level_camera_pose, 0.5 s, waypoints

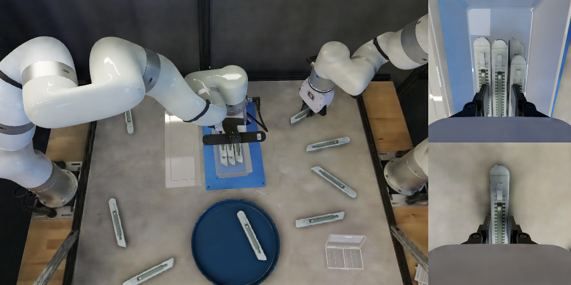R 317 960 581, 1 100 0, 52 0 -85, 22. L 40 937 484, 0 100 0, 100 0 9, 33. Camera 978, -1 90 43, 100 1 0
R579740395501600500552500415022 L510734371500600500600500509033

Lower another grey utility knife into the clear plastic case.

R579727395501600500552500415000 L510721371500600500600500509025
